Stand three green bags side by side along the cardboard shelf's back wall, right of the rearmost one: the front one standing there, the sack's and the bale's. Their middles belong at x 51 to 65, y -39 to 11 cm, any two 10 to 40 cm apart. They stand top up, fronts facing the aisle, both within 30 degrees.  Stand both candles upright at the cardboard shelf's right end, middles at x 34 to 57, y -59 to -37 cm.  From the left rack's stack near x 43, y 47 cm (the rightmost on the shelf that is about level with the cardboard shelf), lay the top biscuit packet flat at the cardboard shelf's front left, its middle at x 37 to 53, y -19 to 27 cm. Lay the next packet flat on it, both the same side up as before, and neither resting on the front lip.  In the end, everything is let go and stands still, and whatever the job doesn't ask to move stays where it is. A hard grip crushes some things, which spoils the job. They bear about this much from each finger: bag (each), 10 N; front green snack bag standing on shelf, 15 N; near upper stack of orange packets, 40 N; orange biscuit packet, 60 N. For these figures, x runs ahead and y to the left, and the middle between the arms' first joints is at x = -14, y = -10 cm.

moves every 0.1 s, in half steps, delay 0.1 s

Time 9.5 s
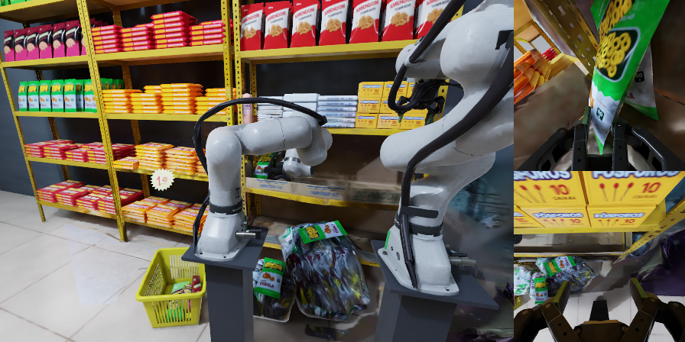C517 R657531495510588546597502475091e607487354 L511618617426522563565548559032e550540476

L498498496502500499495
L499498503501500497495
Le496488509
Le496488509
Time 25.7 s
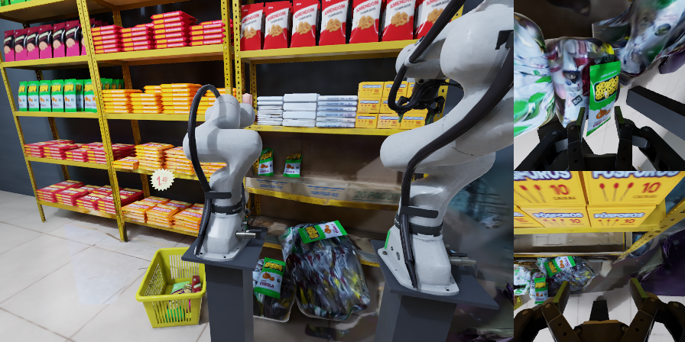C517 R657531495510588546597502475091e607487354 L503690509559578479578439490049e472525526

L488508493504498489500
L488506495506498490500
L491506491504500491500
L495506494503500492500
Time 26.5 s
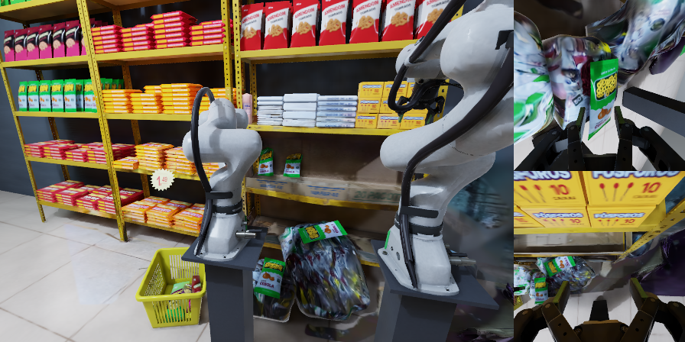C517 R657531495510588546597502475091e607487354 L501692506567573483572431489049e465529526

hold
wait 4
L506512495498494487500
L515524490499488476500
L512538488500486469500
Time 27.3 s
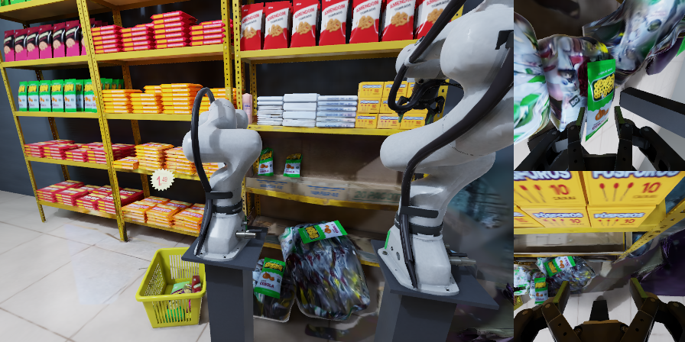C517 R657531495510588546597502475091e607487354 L503693506571569484568427491049e463532526

L511538490500486469500
L514532493499488471500
L516532492499488471500
L515532495500492482500
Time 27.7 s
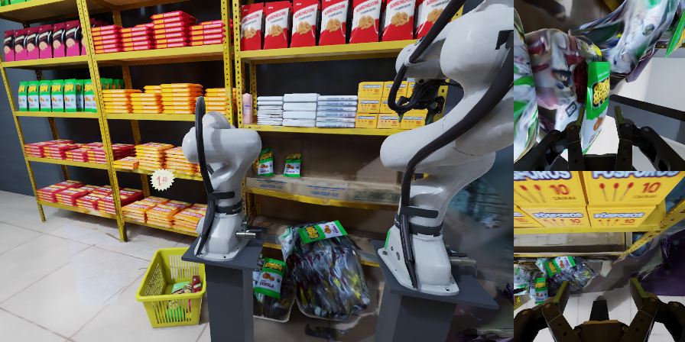C517 R657531495510588546597502475091e607487354 L506699503586551492551414498049e452548524

L508530498500496491500
L508514503
L513508500
L513510498
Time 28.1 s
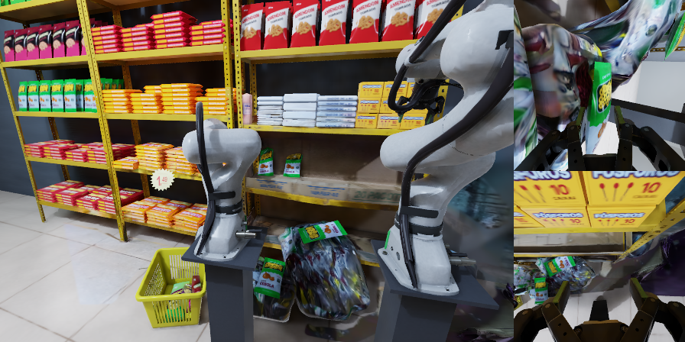C517 R657531495510588546597502475091e607487354 L507704502589545494545411499049e450556523

L514512497
L513510500
L514506497
L514506497
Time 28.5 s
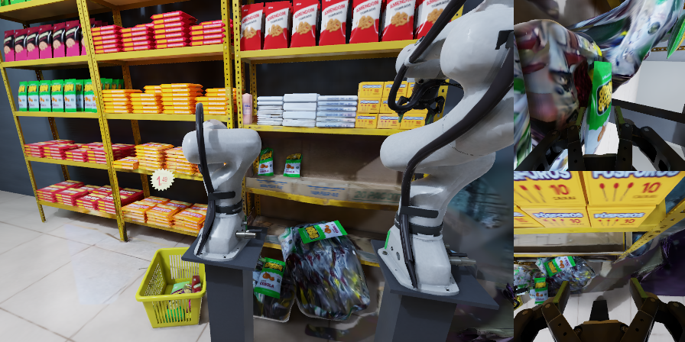C517 R657531495510588546597502475091e607487354 L510705502589545493545411499049e451558523

L513504498
L507504501
L504502503
hold
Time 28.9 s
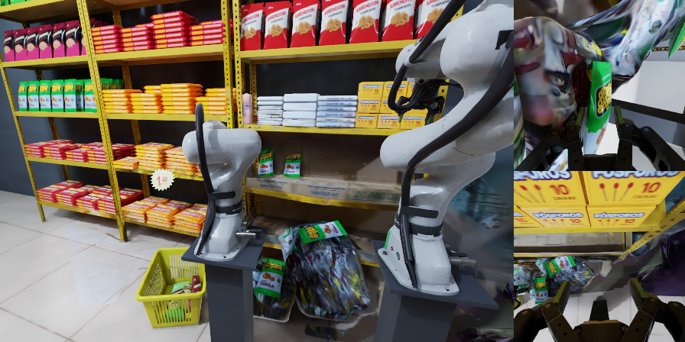C517 R657531495510588546597502475091e607487354 L511705501589545493545411499049e451558523

hold
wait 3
L508502498
L512502496
L512500496
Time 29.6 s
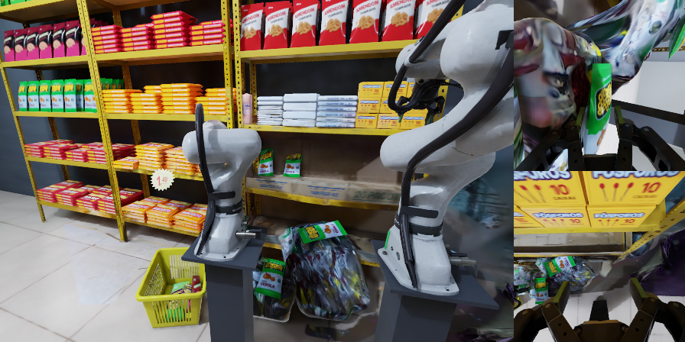C517 R657531495510588546597502475091e607487354 L513706501589545494545411499049e452558523

L509500496
L513500496
L515500495
L515502495
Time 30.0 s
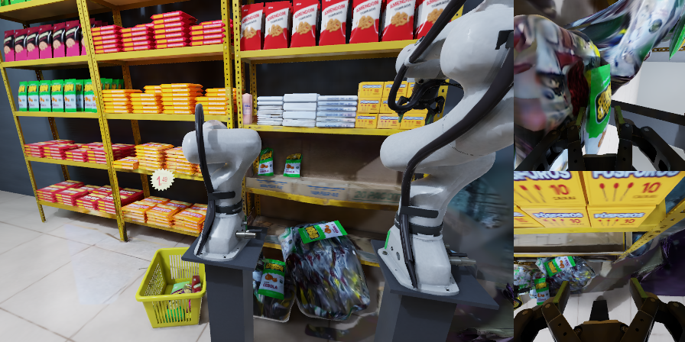C517 R657531495510588546597502475091e607487354 L514705501589545494545411499049e452558523

L500500500
L500500500
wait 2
L498498501
L498494501
L504494498
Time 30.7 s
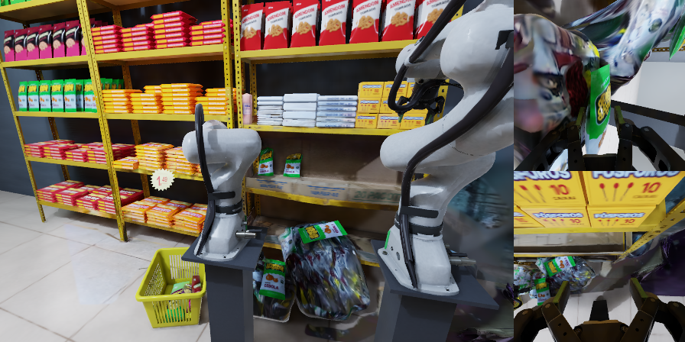C517 R657531495510588546597502475091e607487354 L514705501589545494546411499049e452558523

L508494494
L510494493
L509498496
L511500495501498502500
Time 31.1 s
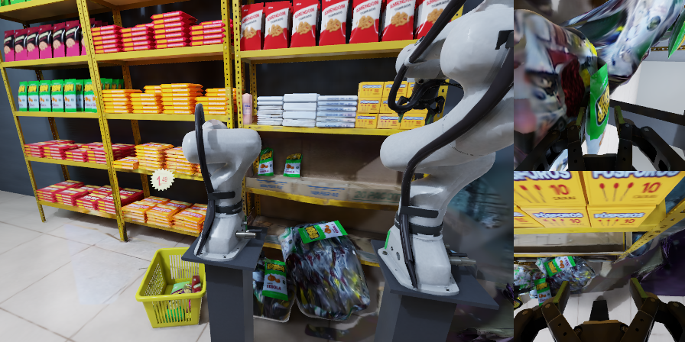C517 R657531495510588546597502475091e607487354 L516705500589545494545411499049e453558523

L511500495
L512500492
L511500495500498500500
L511500495
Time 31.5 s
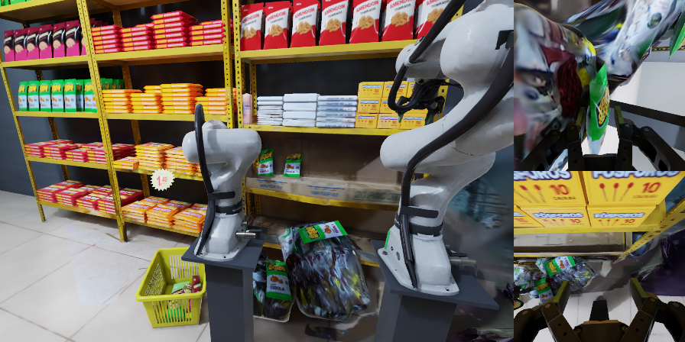C517 R657531495510588546597502475091e607487354 L518705499589546494546411500049e453558523

L513502494502496499500
L513502494
L513500494e510504502
L509500496e513502503
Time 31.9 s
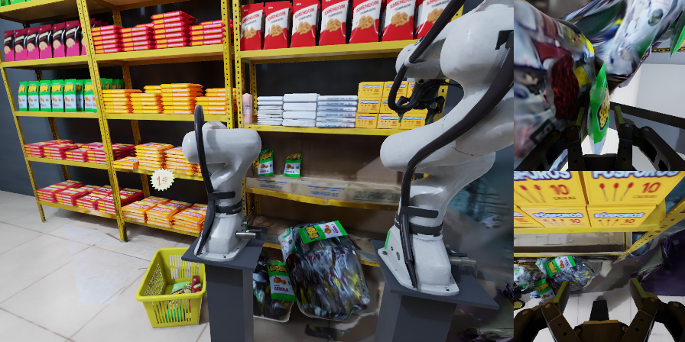C517 R657531495510588546597502475091e607487354 L520705497589545496545411500049e453559523

L510500493500498500500
L510500493
L504500496
hold
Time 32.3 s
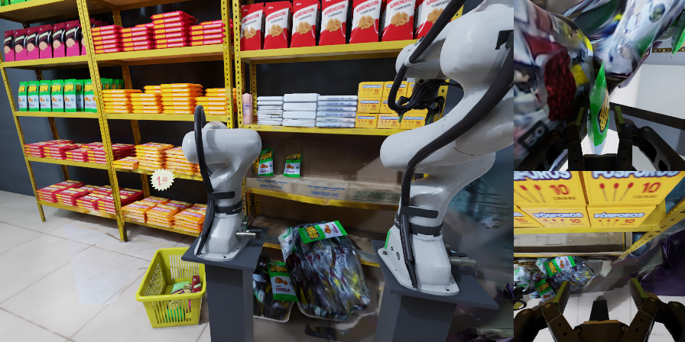C517 R657531495510588546597502475091e607487354 L522705496589545497545411501049e455560523

hold
hold
hold
hold
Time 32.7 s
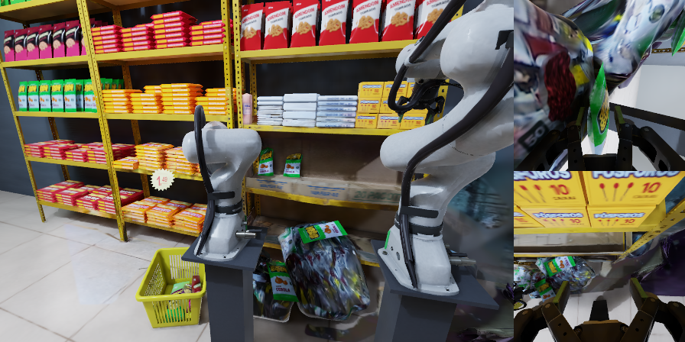C517 R657531495510588546597502475091e607487354 L522705496589545497545411501049e454560523

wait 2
L500498500503496501496
L502496499504492500500
L502494499504490500490
L502496499504490500494
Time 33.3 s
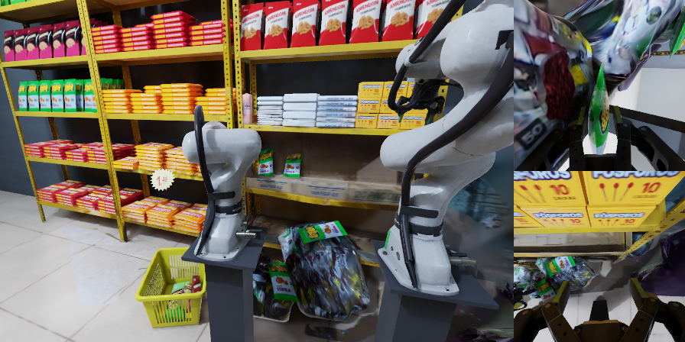C517 R657531495510588546597502475091e607487354 L522705496589545501545411501044e453560523

L498498501503494501487
L497500499502498499492
L496500502500500500493
Le516498505
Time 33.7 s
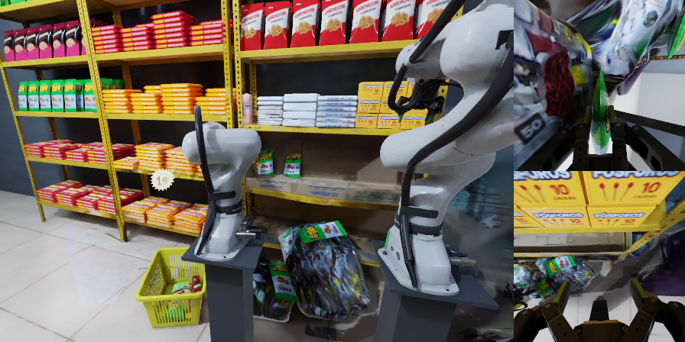C517 R657531495510588546597502475091e607487354 L522704496589545505546411501030e451560522

Le516498505
hold
hold
hold
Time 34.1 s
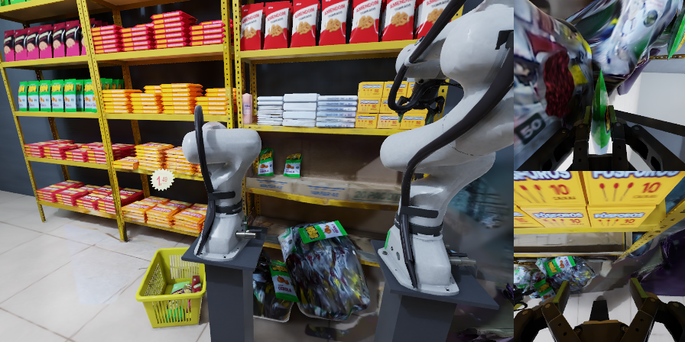C517 R657531495510588546597502475091e607487354 L522704496589546505546411501030e452560523

hold
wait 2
L482490500
L464482500500504500500
L454474503500506500500
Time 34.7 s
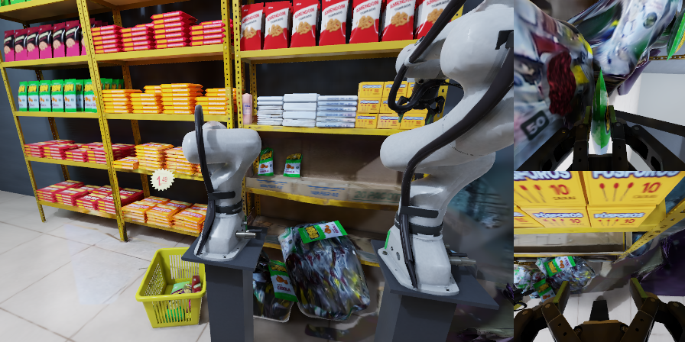C517 R657531495510588546597502475091e607487354 L518703496589546504546411500030e452558523

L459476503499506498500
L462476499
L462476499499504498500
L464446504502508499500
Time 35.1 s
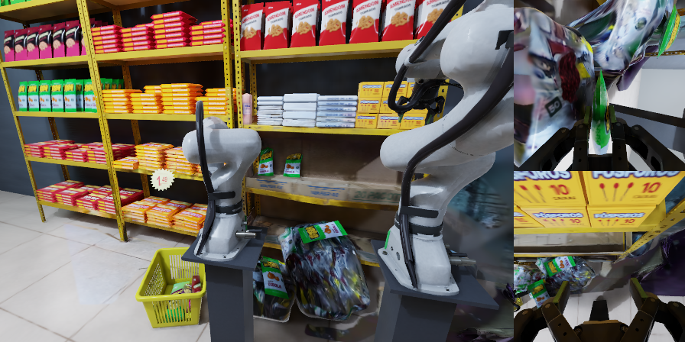C517 R657531495510588546597502475091e607487354 L511699497589546502546411499030e450552523

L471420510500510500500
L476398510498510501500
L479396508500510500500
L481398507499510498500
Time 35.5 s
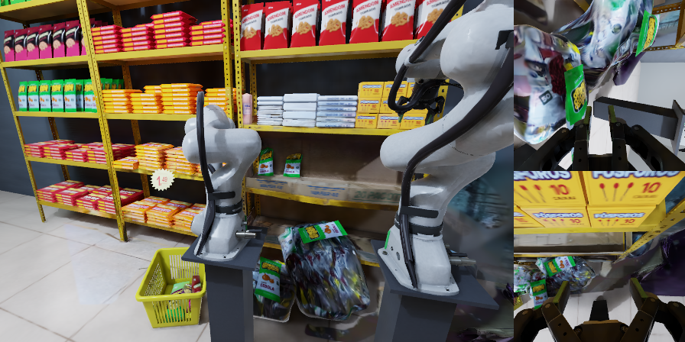C517 R657531495510588546597502475091e607487354 L504679499589546496545411495030e451533523

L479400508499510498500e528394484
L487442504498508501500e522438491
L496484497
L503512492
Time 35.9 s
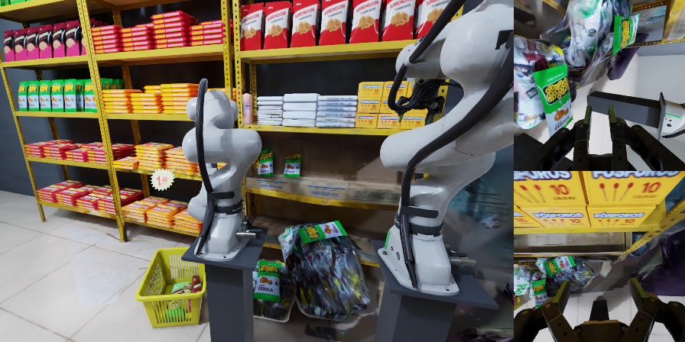C517 R657531495510588546597502475091e607487354 L502665501589545491545411494030e454517521

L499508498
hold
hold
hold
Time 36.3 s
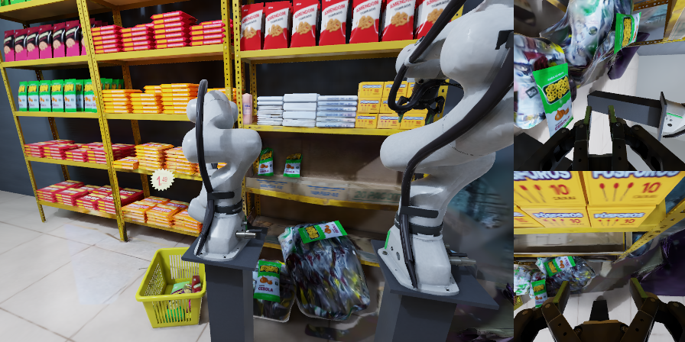C517 R657531495510588546597502475091e607487354 L502667501589545491545411494030e454519522

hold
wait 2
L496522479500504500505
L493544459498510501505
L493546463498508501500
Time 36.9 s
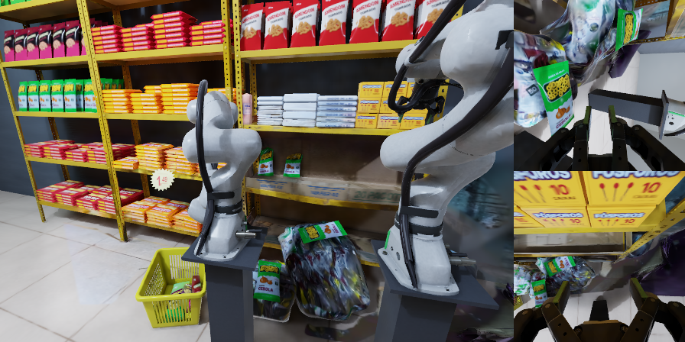C517 R657531495510588546597502475091e607487354 L501669497588546489545411493033e454521522

L491544469500508500505
L490544462500510500505
L493540463498510501500
L494544465498510501505
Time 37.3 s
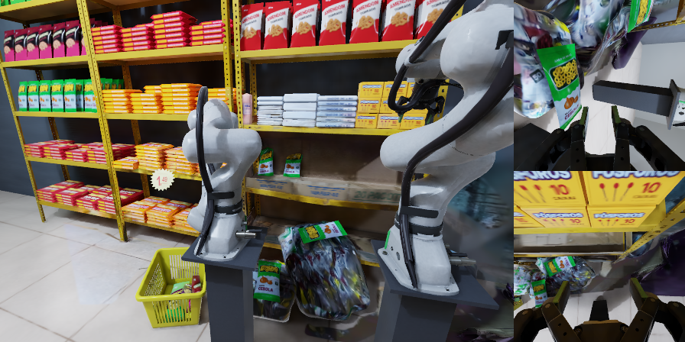C517 R657531495510588546597502475091e607487354 L500679489587546483545411491040e454531524

L491544464498512501505
L494542465500508500500
L492544466500508500504
L490546462498510501500
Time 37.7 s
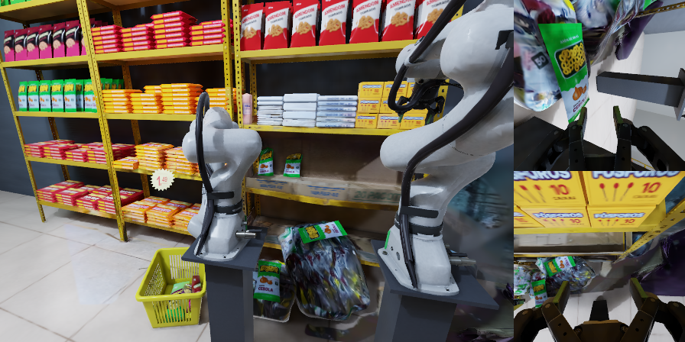C517 R657531495510588546597502475091e607487354 L499688481585547476545412488045e455543525

L492540466498508501500
L497544472500506500500
L498542479500506500500
L500536482
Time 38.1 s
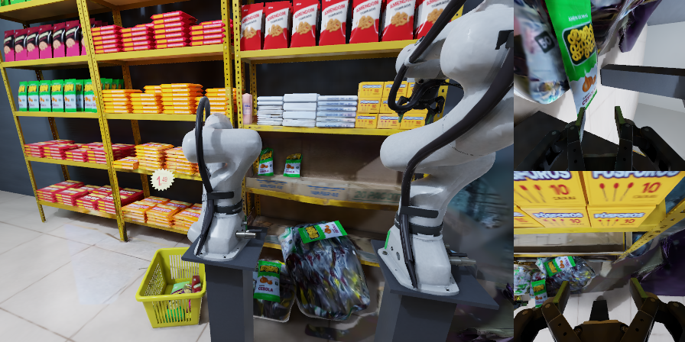C517 R657531495510588546597502475091e607487354 L498695475584547471545412487050e455550525

L505532488
L505526497
L507528496
L504520496
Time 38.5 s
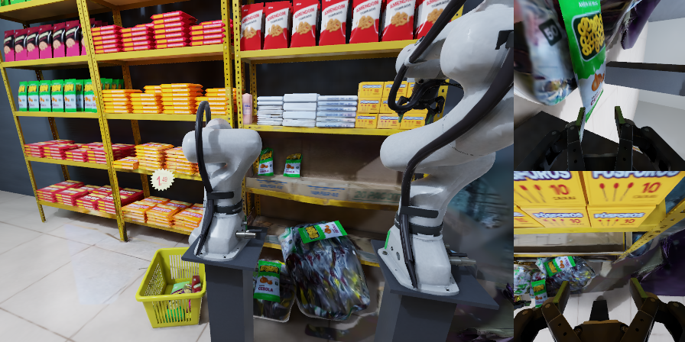C517 R657531495510588546597502475091e607487354 L499702472583546469544411487050e456557524

L502514499
L503512501
L504516498
L504518498
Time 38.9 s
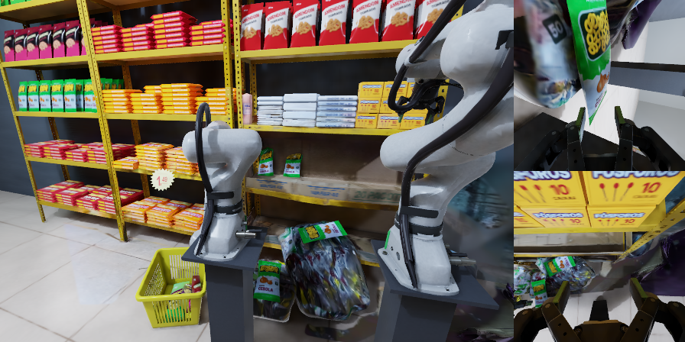C517 R657531495510588546597502475091e607487354 L500705472583546469544411487050e456560524

L502518499
L504516498
L504512498
L501506502e487502497
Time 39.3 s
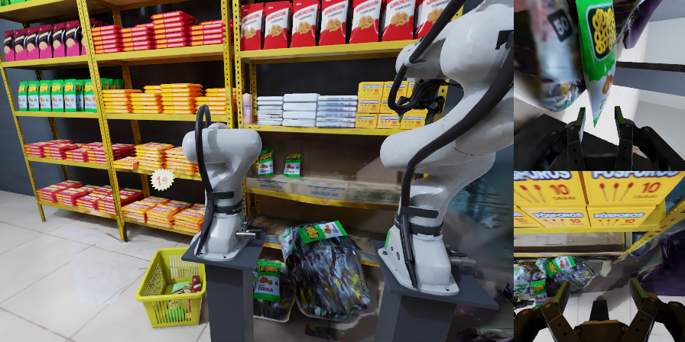C517 R657531495510588546597502475091e607487354 L500708471583546469544411487050e456563523

Le487498497
hold
hold
hold
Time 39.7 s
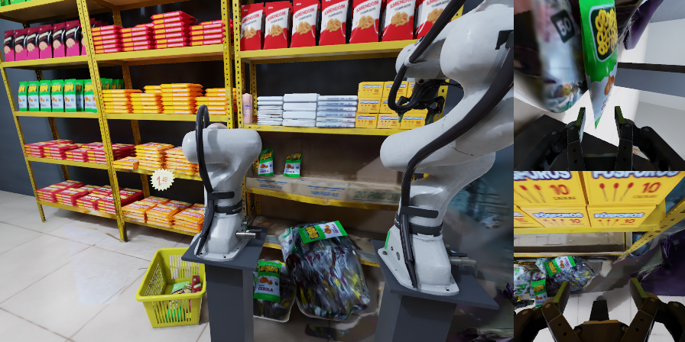C517 R657531495510588546597502475091e607487354 L500708472583546470545411487050e455563522

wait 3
L504502500
L511504499
L511506499
L511510499502500499500
L511510499
